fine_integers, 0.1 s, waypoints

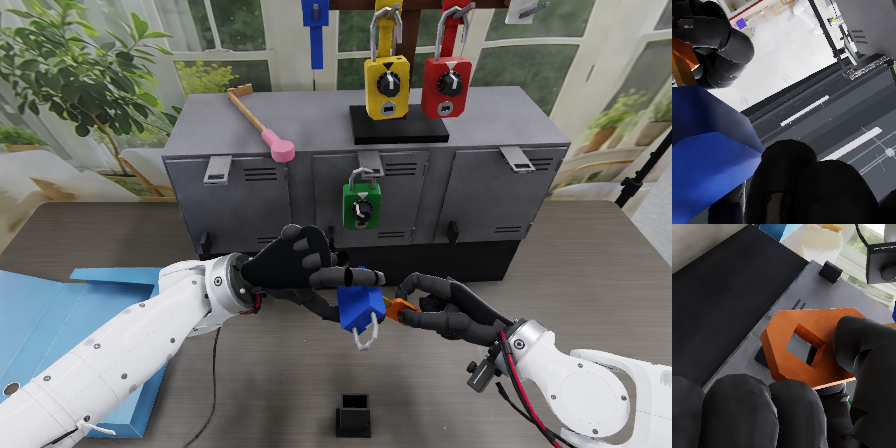R 407 -101 221, -8 99 -8, -98 -6 19, 4, tips -23 -146 194, -15 -148 186, -16 -120 109, -5 -119 103, 9 -115 89. L 403 -40 267, -3 -78 -63, 17 -62 77, 54, tips -51 140 180, -32 200 181, -9 140 101, 4 137 77, 16 137 66. Camera 78 -9 697, 73 0 -69, 0 -100 0
40720,-10113,22100,-12310,13762,13623,419,-2348,-14588,19358,-1470,-14781,18625,-1588,-11982,10908,-489,-11889,10294,893,-11507,8922,40265,-4043,26652,22417,1810,-1252,5407,-5063,14018,17978,-3227,20011,18064,-871,13970,10149,438,13694,7692,1574,13687,6568

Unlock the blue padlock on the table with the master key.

40757,-9496,22634,-12305,13749,13605,0,-2526,-14669,19346,-1498,-14847,18676,-1588,-11982,10907,-493,-11892,10287,902,-11500,8936,40226,-3971,26617,22406,1817,-1244,2973,-5084,14018,17973,-3246,20035,18066,-872,13970,10147,436,13695,7690,1566,13695,6554
